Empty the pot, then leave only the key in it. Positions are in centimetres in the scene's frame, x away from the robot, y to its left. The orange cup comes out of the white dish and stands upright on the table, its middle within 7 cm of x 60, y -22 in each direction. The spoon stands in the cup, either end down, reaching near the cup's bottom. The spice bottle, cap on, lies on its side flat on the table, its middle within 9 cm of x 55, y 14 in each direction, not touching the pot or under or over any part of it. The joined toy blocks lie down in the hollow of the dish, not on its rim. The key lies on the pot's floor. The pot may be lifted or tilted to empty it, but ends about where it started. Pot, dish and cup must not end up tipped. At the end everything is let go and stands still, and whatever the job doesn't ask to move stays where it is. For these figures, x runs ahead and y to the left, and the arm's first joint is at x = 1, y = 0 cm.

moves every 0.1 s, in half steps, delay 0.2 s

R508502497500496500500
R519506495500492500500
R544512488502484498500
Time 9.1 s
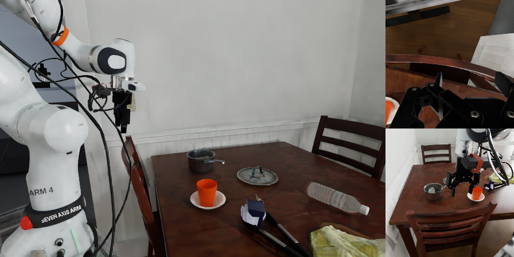C513 R423553468482598504447487584088e391448360

R567518481502476498500
R590524477503470496500
R600528476503466494500
R596528478503466494500
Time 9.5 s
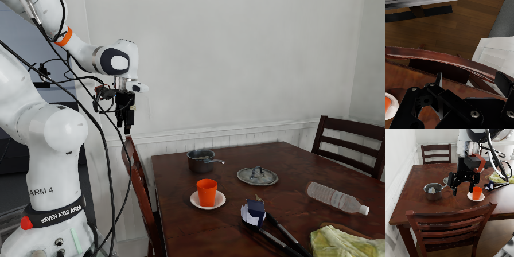C513 R429555466482598504439486578088e393447361

R596530478503466494500
R596528478503464494500
R596528478503464496500
R598526478501464496500
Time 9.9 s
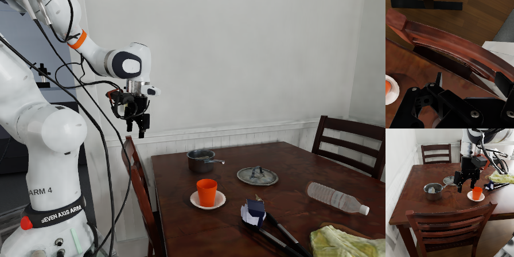C513 R441558463483598503428486568088e396446365

R600526478501462494500
R600522482501464494500
R601522484503464494500
R605522485503462496500
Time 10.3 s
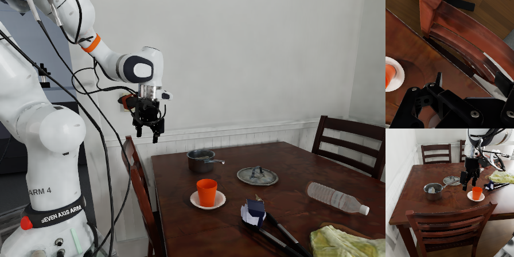C513 R455563458485599501415486552088e402445369

R603522485503464496500
R608522483501464496500
R608524483501462494500
R605524485501464494500
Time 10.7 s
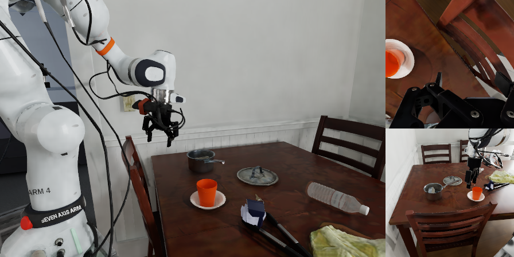C513 R468567455486599500408486536088e407444374

R608524483501462494500
R608524483501462494500
R608524483501464494500
R610524482501464494500
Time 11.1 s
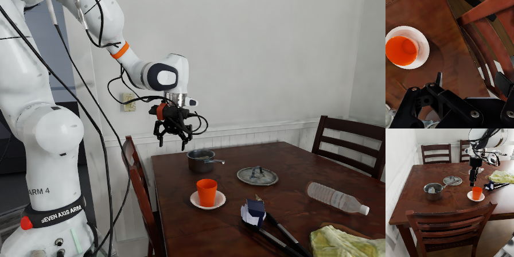C513 R481571451488599499402488518088e414444380

R610526480501462494500
R608524479501462496500
R608526479501464496500
R602528482501466494500
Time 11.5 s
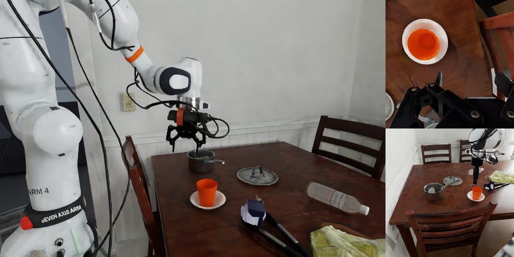C513 R492574448489599499401489503088e420445385

R593526487501470494500
R574522491501476496500
R563518495501480496500
R555516498500484498500
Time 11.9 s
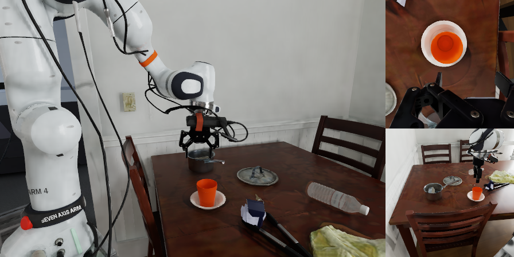C513 R505578445491600498402491485088e427446391

R549514499502486498500
R543512498502490498500
R538510499502492498500
R534508501504494499500
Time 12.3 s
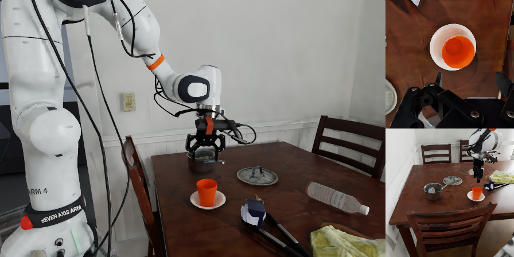C513 R511581444492600497403492478088e431448394

R532508503504494499500
R530510502504494499500
R528510504
R523508505
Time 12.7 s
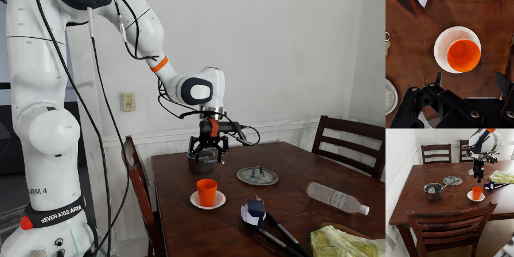C513 R513583443493600497404492474088e433449395

R519504507
R517500507
R517498507
R515496506
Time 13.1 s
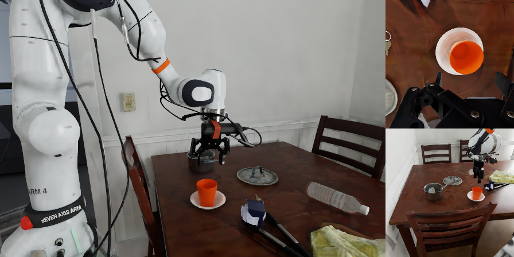C513 R514584443493600496404492473088e434449396

R514498504
R512500504
R510500503
R510500503
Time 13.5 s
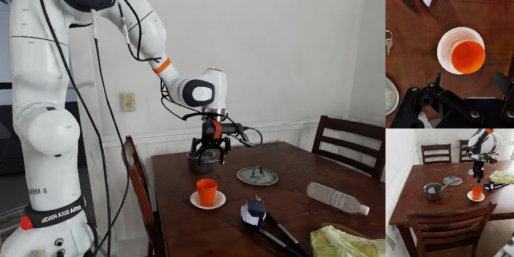C513 R515584443493600497404492473088e434449396

R510498503
R510498503
R510498503
R510498503
R510500503
R508500501
R506500501
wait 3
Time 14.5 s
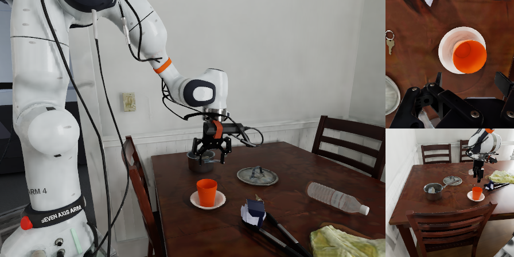C513 R516584443493600498404493473088e434450396

R506508501500500502460
R508516499500500502460
R514536498499500506460
R517552496497500508468
R521568497497500508477
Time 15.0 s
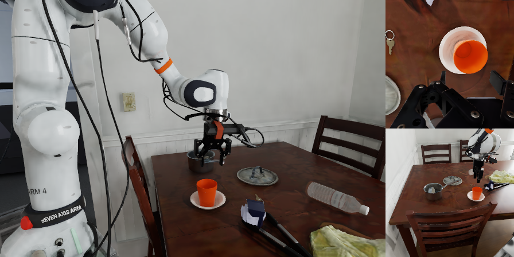C513 R516585443492600498404492473066e436451398

R520574499497500508487
R516564500497500506500
R512556504
R507546505
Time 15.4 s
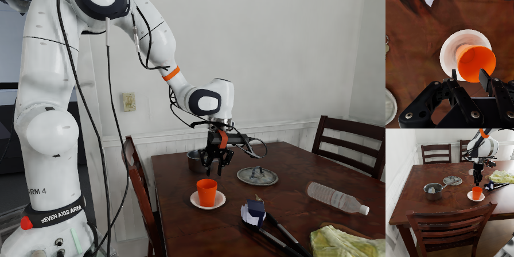C513 R518595442488599497404488474044e442454402

R503538507500500502500
R501532506
R499526506
R499522506
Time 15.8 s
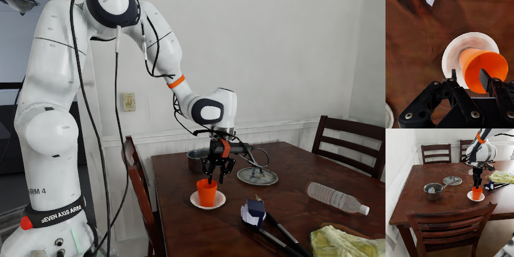C513 R519601442487599496404486474044e446457406

R497520506
R497518506
R497516506
R497514506
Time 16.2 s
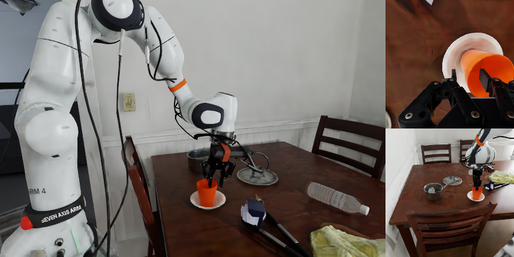C513 R519604441487599496404486474044e448459407

R497508506
R497504508
R499502508
R499500508
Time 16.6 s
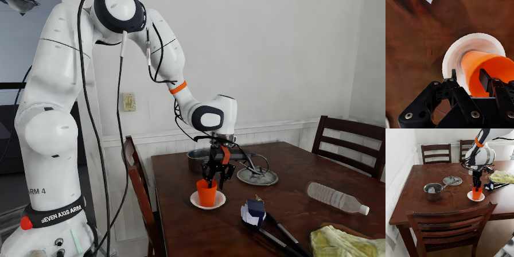C513 R519606441487599495404486474044e448460408

R497500506
R497500506
R497500506
R497500506
R497500506
R497500506
R497500504
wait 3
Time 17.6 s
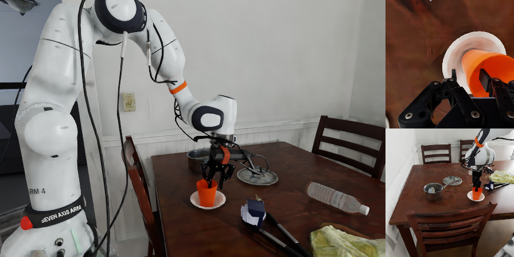C513 R519606442487599496404486474044e449460408

R498500502500500502460
R498500502500500502460
R500500500500500502460
R500500500500500502468
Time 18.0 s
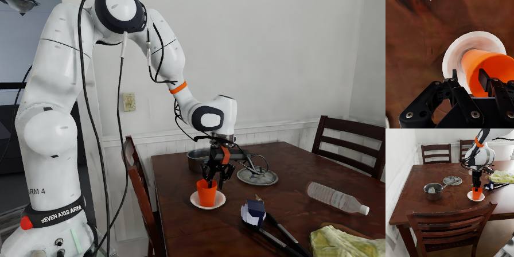C513 R519606442487599496404486474032e449460408

R498500500500500502477
R498500500500500502486
R498500500500498502493
R498500500500498502493
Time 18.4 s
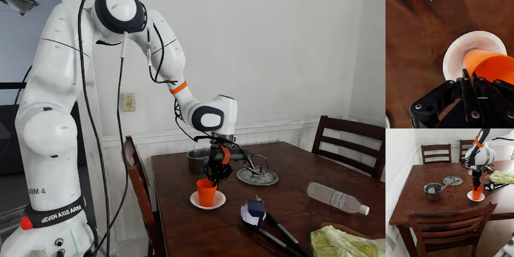C513 R519606442487599496404486474007e449460408

R498500500500500500493
hold
hold
hold
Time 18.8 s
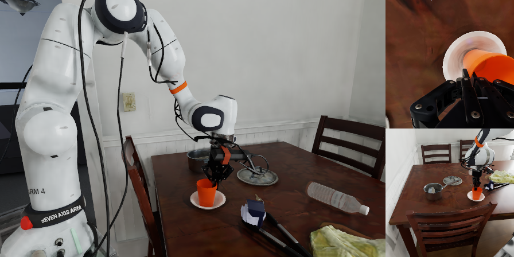C513 R519606442487599496405486474007e449460408

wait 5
R498492500
R498484500
R502468502500498500493
R505450507500496500493
R519434521500486502493
R528424530497478504493
R547430539495466503493
R561442541496460501493
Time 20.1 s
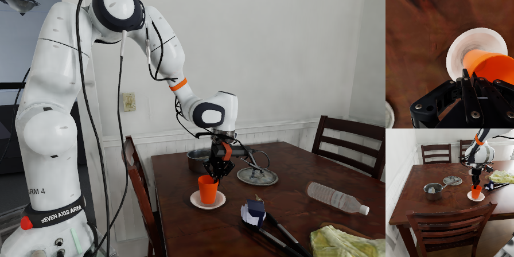C513 R522601446488599498405488470007e448459407

R554462530493464503493
R566480518492462503493
R580492506492456503493
R573498498492462503493
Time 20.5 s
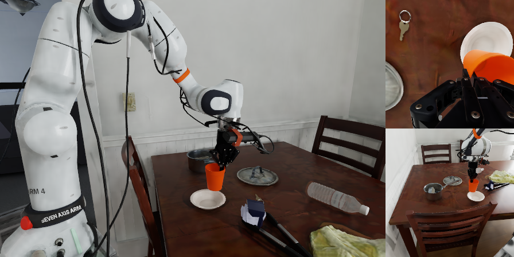C513 R529592453489599497412489454007e449460408

R580506481492460503493
R582510465492458503493
R570510462492462503493
R566516449492462503493
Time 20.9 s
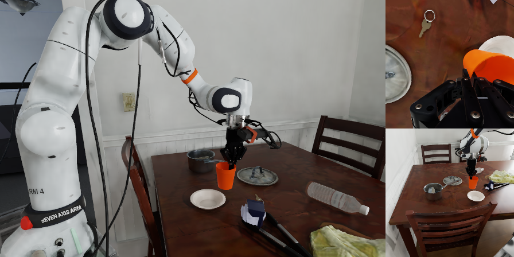C513 R539592453490599495420489440007e454464409

R563520438492460503493
R553518441492462503493
R549524438492464503493
R543526442493466503493
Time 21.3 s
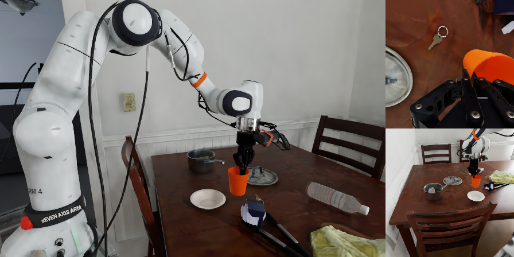C513 R549596445492599493434489426007e460468409

R538526449493470503493
R532530458494474501493
R527530468494480501493
R524528477494484499493
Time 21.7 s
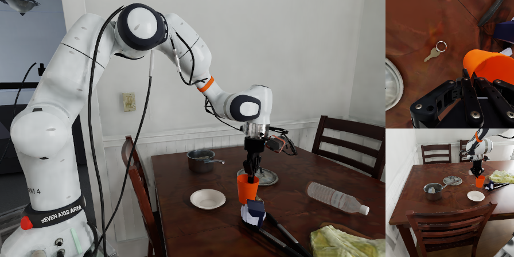C513 R554600438492599491445488418007e464471407

R521522483494486499493
R518520488494490499493
R516518490494492497493
R513518492494494497493
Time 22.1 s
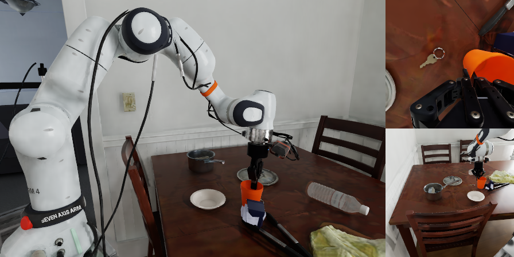C513 R556604436491599490449487415007e466473407

R511518492494494497493
R511516492494494499493
R511514492496494499493
R511510492496494499493
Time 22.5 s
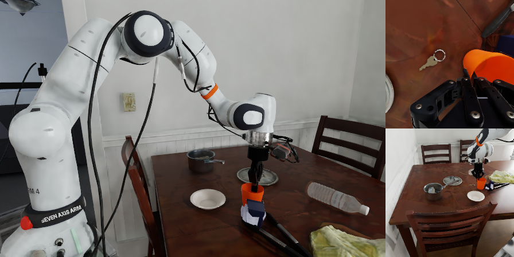C513 R556606436492599490449487415007e467474407

R511506492496494497493
R511502492496496497493
R511500494494496497493
R509502491494496499493
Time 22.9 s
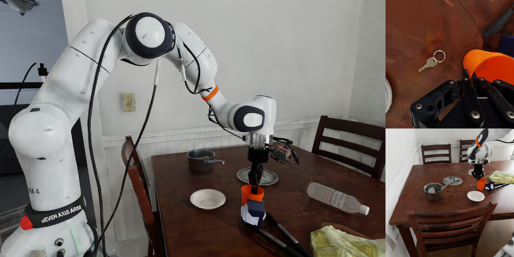C513 R556607436492599490450487414007e468475407

R507502491494496499493
R509502491494496499493
R507500491494496499493
R507500491494496499493
R507500491494496499493
R507500491494496499493
R507500491494496499540
R507502493496496499540
R505502497498498500540
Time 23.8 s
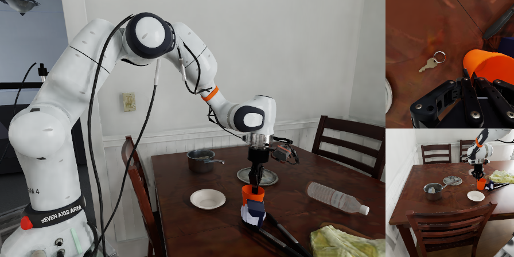C513 R557607435493599489451487414009e468475407

R502500498498500500540
R502500498498500500540
R500500500500500500531
R500500500500502502522
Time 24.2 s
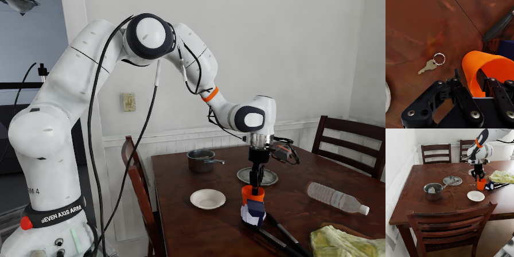C513 R557607435493599488452486414039e468476407

R500500500500502502514
R500500500500502502505
hold
hold
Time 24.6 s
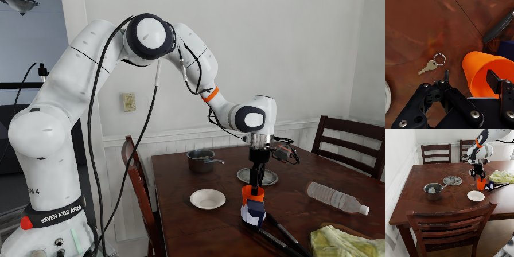C513 R558607435493599488452486413066e468476407

hold
R496498499
R496498499
hold
hold
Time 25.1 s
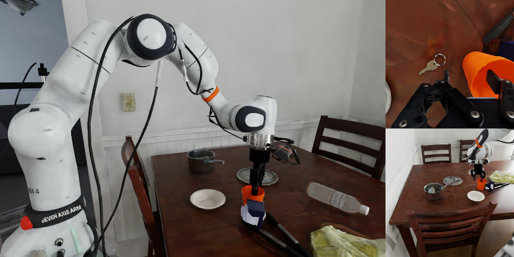C513 R558608435493599488452486414066e469476407

R498492500
R500482502
R499462510500498498500
R495444518
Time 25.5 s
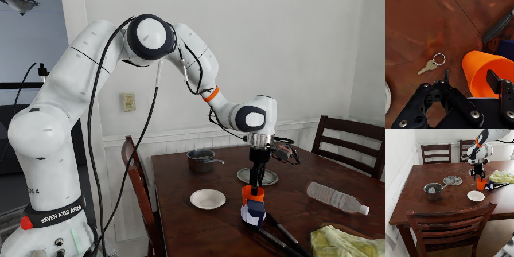C513 R557607435492599488451486414066e468476407

R482422538505490497500
R468406556507486495500
R456412568507482495500
R445426571507478495500
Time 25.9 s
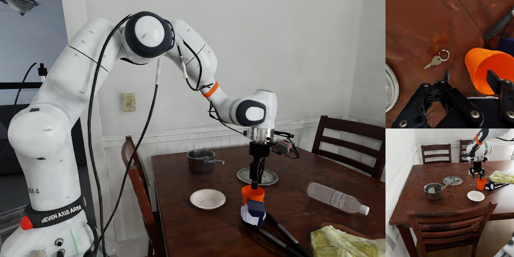C513 R558600440494599490453488413066e466473407

R436442567507476495500
R446464541505480497500
R446474539505480495500
R447478545507478493500
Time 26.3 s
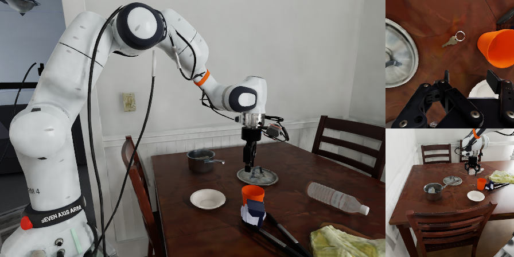C513 R553590452496600494459493409066e461469407

R445478559509476491500
R455482546507480491500
R454486552509480491500
R452490556509478491500
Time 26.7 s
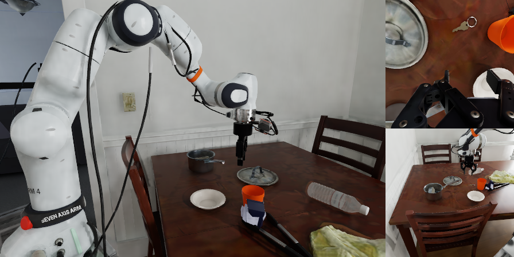C513 R546587462497600497467496406066e458466408

R448494565512476490500
R454494552509480491500
R454496554509480491500
R453496558511478492500
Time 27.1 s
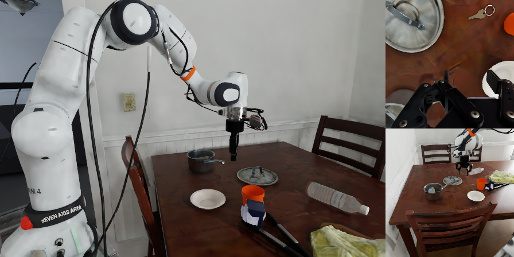C513 R541586472499600501475501403066e455465409

R450496568512476490500
R456496552509480491500
R454496556511480492500
R453496558512480490500
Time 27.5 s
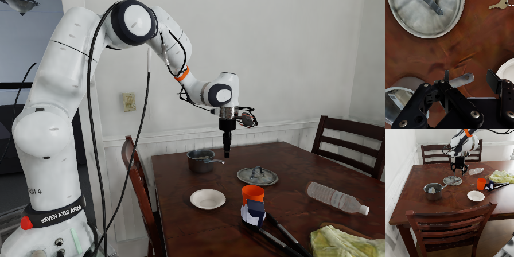C513 R535586483501600505484505401066e454464411

R448496567514478490500
R456498552509482491500
R454498556509480491500
R455498560511480492500
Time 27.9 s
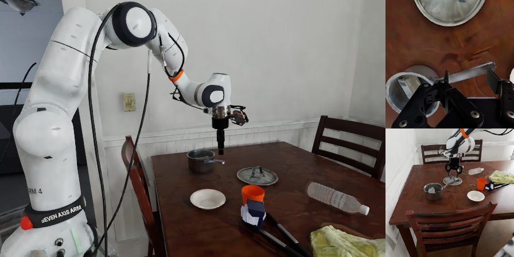C513 R530586492503600509491509401066e453464412

R452500570512478490500
R462504555511482492500
R461510557511480492500
R461516561511478492500
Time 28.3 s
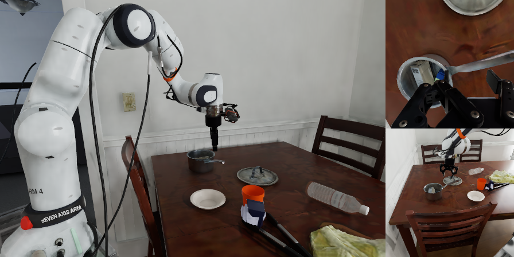C513 R522585504504599514500514401066e451465414

R457518573512476490500
R465518558509482491500
R467524562509480491500
R473528563509480491500
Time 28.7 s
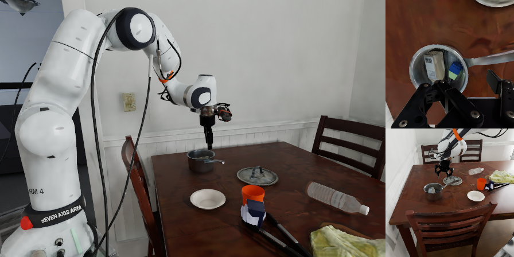C513 R516586513505598519509519402066e451466417

R476530565510480489500
R482530558509482491500
R485530550507484491500
R490530541507486491500
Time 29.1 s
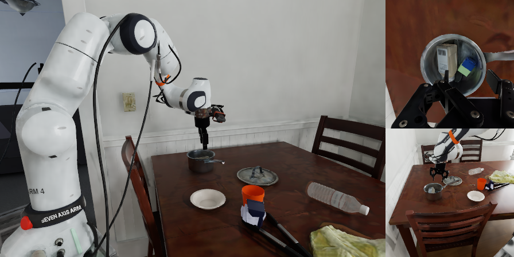C513 R511589521505597523516522404066e451468420

R495526536507488491500
R495524532507490493500
R496522528505490493500
R498518526505490493500
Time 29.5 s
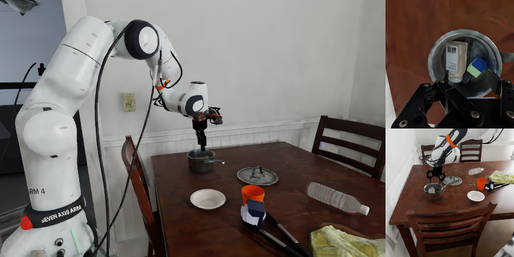C513 R509592525505597525520523405066e452471422

R499514520503492492500
R499516518503492492500
R499518518503492492500
R500520516505492493500
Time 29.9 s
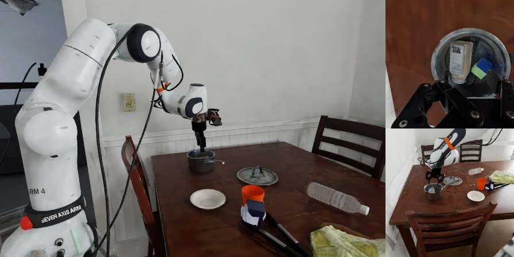C513 R508594528505596526522524405066e453473423

R502516514505494495500
R503512510503494494500
R503508510503494494500
R503506508503494494500
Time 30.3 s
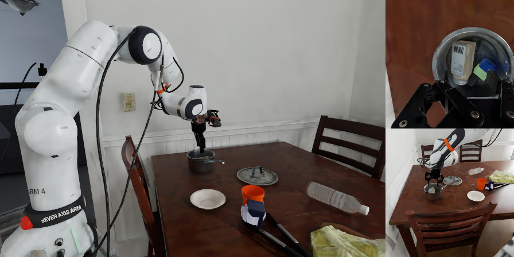C513 R508596529505596526522525406066e453474424

R501504508503494494500
R501506506503494494500
R501506506503494494500
R501506506503494494500
R501506506503494494500
R501506506503494494500
R499506504503496494500
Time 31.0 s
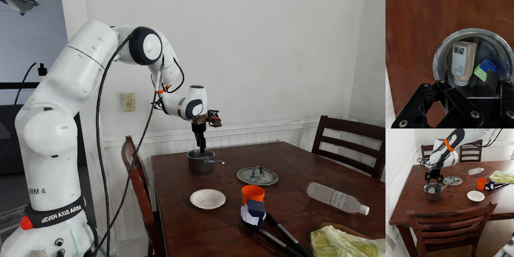C513 R508596529505596527523525406066e454474425

R498504502
hold
R501502494
R501500492
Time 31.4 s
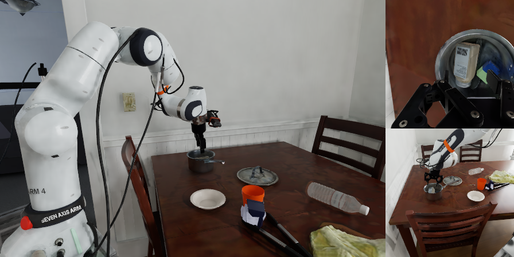C513 R508596531506596528525526407066e454475425

R501500492
R501502492
R503506492
R505510495496502499500
R508520499496504499500
R512530504496506501500
R517540510496508501500
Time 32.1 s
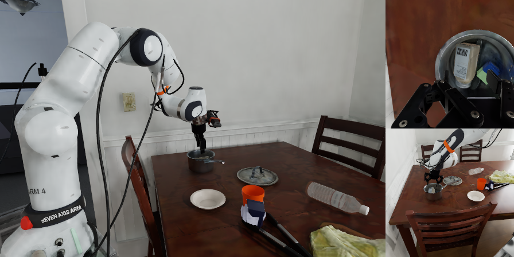C513 R508597531506596528525526407066e454475425

R520548515496510501500
R518552517496510501500
R516554516498508502500
R512550516498508502500
